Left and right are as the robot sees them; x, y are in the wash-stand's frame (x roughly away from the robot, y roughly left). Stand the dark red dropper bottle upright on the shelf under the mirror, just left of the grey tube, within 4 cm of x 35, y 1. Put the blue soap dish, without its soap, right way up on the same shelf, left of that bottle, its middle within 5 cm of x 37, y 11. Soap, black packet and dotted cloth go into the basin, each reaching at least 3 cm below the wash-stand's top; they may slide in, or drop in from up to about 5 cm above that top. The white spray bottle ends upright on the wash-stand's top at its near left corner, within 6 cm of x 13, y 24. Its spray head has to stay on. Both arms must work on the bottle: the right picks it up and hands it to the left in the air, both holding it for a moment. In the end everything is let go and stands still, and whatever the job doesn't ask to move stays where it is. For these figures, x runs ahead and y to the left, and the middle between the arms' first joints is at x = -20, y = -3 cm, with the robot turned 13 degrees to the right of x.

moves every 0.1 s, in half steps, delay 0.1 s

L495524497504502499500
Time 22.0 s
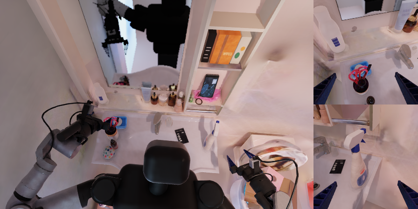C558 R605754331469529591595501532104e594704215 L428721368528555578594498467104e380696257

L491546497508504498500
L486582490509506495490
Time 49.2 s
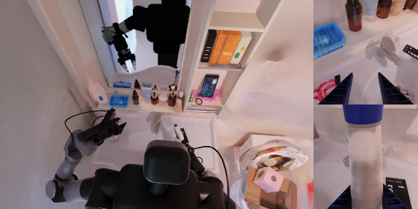C558 R525781356452521585587501549041e602754247 L451749372553551568580496441047e386750283

R371502496498468501490 L521532439510530493509e533536417
R370502499498470501490 L525532446510526491506e534530429
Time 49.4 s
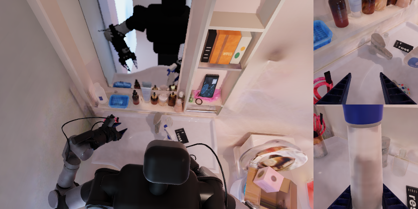C558 R512781356442522578580501560041e603757258 L453752365562547563572497431053e390755274

R370498505502470499490 L531530453510522491507
R371500511502472499490 L531528459508520491500
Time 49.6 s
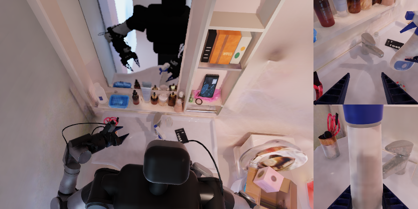C558 R498781356434522571573501568041e600762269 L456755360569542558565498424058e393758268

R385498513502476499490 L529522466506518494505
R397498511502480499490 L525520471505514494500
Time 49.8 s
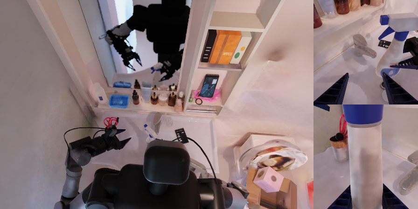C558 R486781357427521565567500575041e595765280 L459757356575538554559499419061e397761264

R423502509500486500490 L520516477505510494500
R444502507500490500490 L516512483503508495500
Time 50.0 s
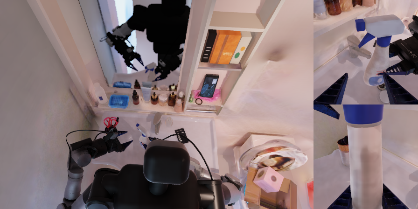C558 R476780359423521560562500579041e590767288 L462759353578536551555500417063e399762261

R474504504 L508508491
R491502499 L501504497
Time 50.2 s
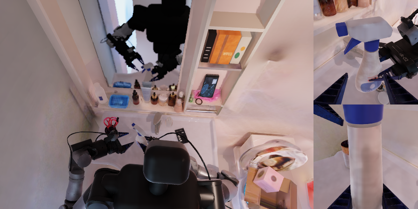C558 R471780359421520558559500580041e588767292 L463759352580534550553500415063e401763260

R499506498
R499504498
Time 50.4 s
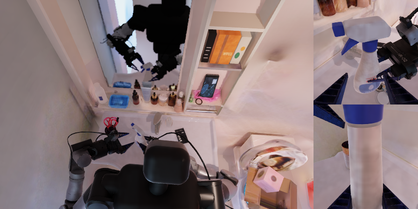C558 R471780359421521558559500581041e587767293 L463760352580534550553500415063e401763260

R499504498
R499504498
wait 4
L519506509
L541512517
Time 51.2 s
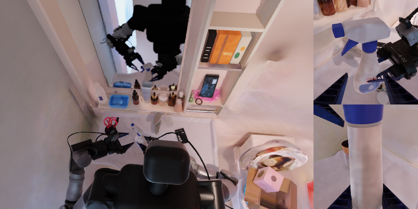C558 R471781359421521558559500581041e587767293 L463760352580534550553500415063e401763260

L557510520502502499494
L560510523502502499494
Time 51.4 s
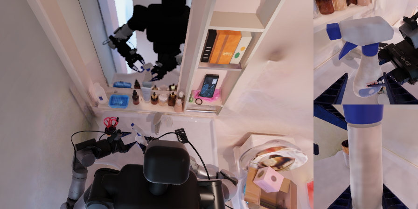C558 R471781359421521558559500581041e587767293 L468762354579535550554500416062e402765263

L553508521499502498493
L546506519
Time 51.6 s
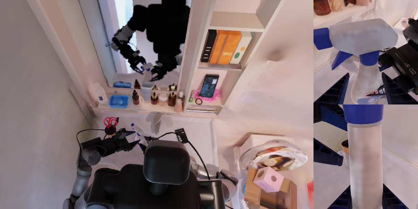C558 R471781359421521558559500581041e587767293 L473763357579535550553500415057e403767266

L524502511502500499460
L509498503502500499460
